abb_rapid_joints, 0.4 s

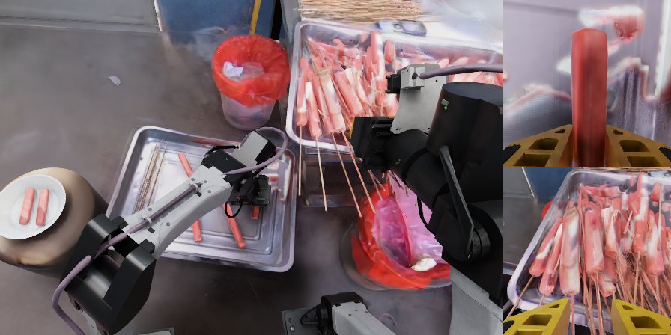R joints 0 65 109 -76 3 2, 247 -238 636, 86 -5 -52, -6 -100 0, 27. L joints -45 109 85 -46 8 -35, 298 -94 290, 16 -34 -93, -22 -93 30, 17. Camera -3 4 996, 47 -12 -87, -14 -99 6
T_ROB_R: MoveAbsJ [0.2,64.6,109.1,-75.5,3.4,2.1], vmax, fine, tool0;
T_ROB_R: g_MoveTo 26.8;
T_ROB_L: MoveAbsJ [-44.7,108.9,85.3,-45.8,7.6,-34.7], vmax, fine, tool0;
T_ROB_L: g_MoveTo 17.5;

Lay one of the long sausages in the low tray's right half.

T_ROB_R: g_MoveTo 27.5;
T_ROB_L: MoveAbsJ [-45.7,110.3,83.4,-44.1,8.8,-34.9], vmax, fine, tool0;
T_ROB_L: g_MoveTo 14.2;
